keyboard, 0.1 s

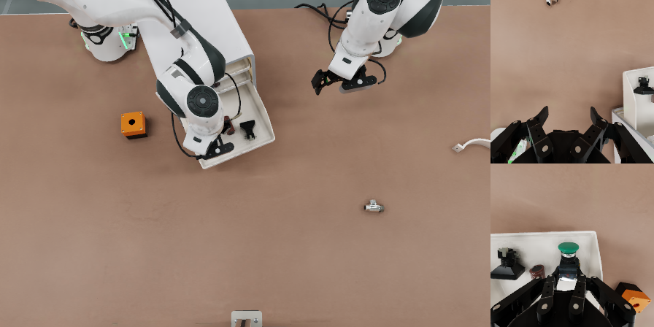R -134 938 427, -8 98 19, -93 -1 -38, 39. L 246 848 545, -8 100 2, -97 -7 -23, 90. Camera 1038, -2 94 34, 100 2 0

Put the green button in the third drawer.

R> x39
